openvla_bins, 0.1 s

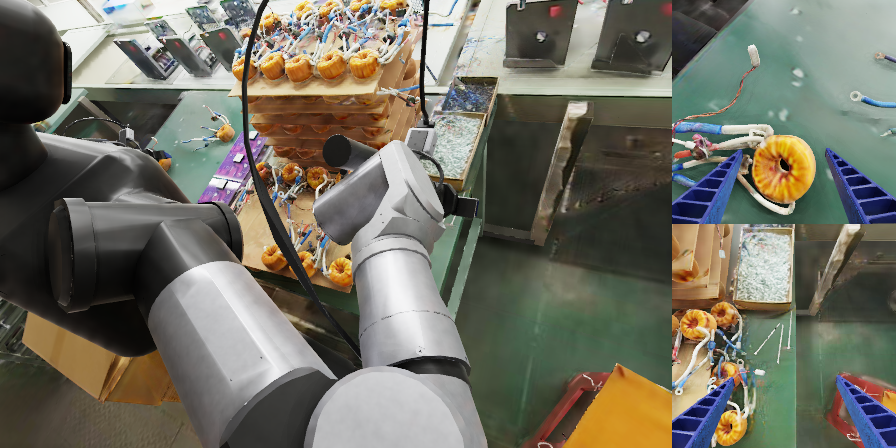R 176 -43 633, 47 -10 87, 87 17 -46, 103. L -659 -240 1298, 16 -24 96, 94 -26 -22, 85. Camera 746, -33 -49 -81

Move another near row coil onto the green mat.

128 128 128 128 128 128 255 128 127 126 128 128 129 210
